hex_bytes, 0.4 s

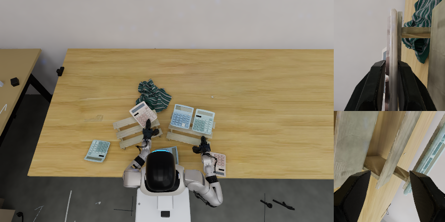R 229 1090 436, 8 50 86, -26 -83 50, 45. L -121 1065 561, 4 -1 100, 0 100 1, 11. Camera 1192, 0 86 51, 100 0 0

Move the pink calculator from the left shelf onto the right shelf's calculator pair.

80080080080080080073C80C72C8057EA80F7FFFFD
